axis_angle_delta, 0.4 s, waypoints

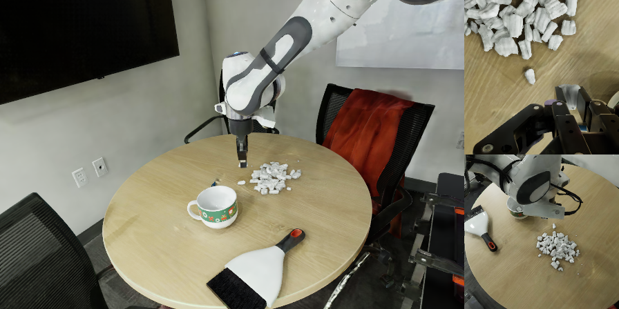R 721 -49 121, 3 1 -100, -52 86 -1, 19. Camera 267 577 581, 55 -69 -48, -81 -57 -11

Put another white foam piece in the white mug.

position: 0.0 15.1 1.6; rotation: -0.07 0.23 0.97 7.9; gripper: 0.0
